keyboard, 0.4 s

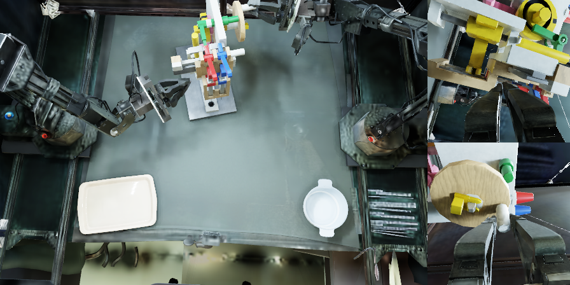R 90 697 550, -100 0 -1, 0 -100 -1, 16. L -76 779 383, 83 -2 55, -22 -93 30, 0. Camera 972, -1 96 27, 100 1 0

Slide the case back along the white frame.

R> a2 f15 w15 x16 L> a22 s4
